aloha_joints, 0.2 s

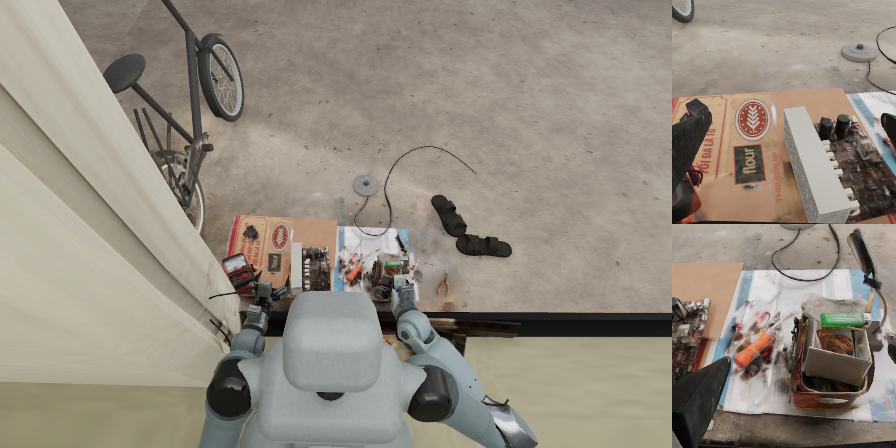R joints -84 43 19 137 61 -36 41, 418 -208 260, 79 11 -61, 13 -99 -1, 101. L joints 101 -74 -33 -129 -14 15 1, 424 211 271, 96 -14 -26, -14 -99 0, 101. Camera -119 9 1451, 54 -1 -84, 2 -100 3
[1.761, -1.290, -0.572, -2.254, -0.238, 0.256, 0.011, 1.00, -1.472, 0.746, 0.332, 2.399, 1.069, -0.636, 0.709, 1.00]

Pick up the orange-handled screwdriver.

[1.761, -1.290, -0.572, -2.254, -0.238, 0.256, 0.011, 1.00, -1.277, 0.816, 0.238, 2.349, 1.303, -0.730, 0.946, 0.91]
